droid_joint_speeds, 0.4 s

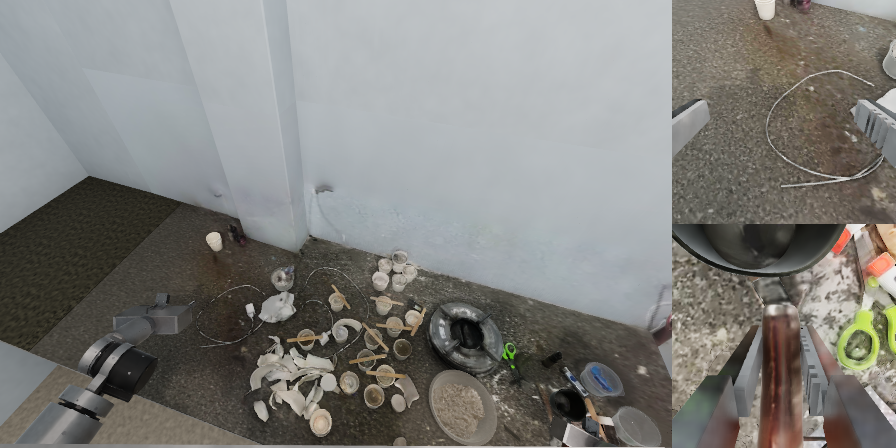R joints 130 -35 -47 86 -22 -47 -15, 231 -594 60, 39 -23 -89, -52 -85 0, 18. L joints -79 -90 105 -98 23 43 -25, 501 445 216, 74 4 -67, 3 -100 -2, 77. Torso joints 198. Base. Camera 81 -1 956, 71 0 -71, 0 -100 0

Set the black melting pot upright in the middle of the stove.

[0.09, 0.17, 0.01, 0.28, 0.03, -0.09, -0.18, 1.00, 0.00, 0.00, 0.00, 0.00, 0.00, 0.00, 0.00, 0.01, 0.000, 0.000, 0.000, 0.000]
